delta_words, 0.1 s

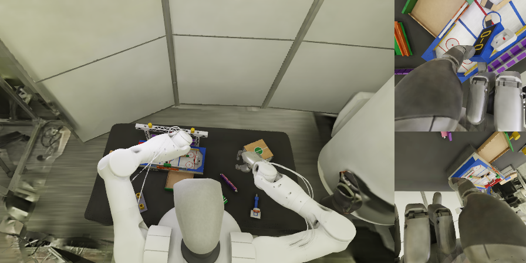R 235 1121 527, -36 91 20, -28 10 -95, 25, tips -49 -73 197, -45 -104 196, -28 -73 99, -8 -77 94, 10 -84 84. L -73 1139 605, -36 93 -8, 12 13 98, 12, tips -45 82 191, -45 102 189, -28 77 99, -7 79 94, 11 85 83. Camera 1320, 2 84 54, 100 -2 0

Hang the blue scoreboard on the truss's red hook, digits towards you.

R right 56 up 9 away 2 tipaway 10 cw 1 tipright 15 open 2t500499500i500501500 L left 15 down 2 away 14 tipaway 7 cw 9 tipleft 14 close 12r500500500
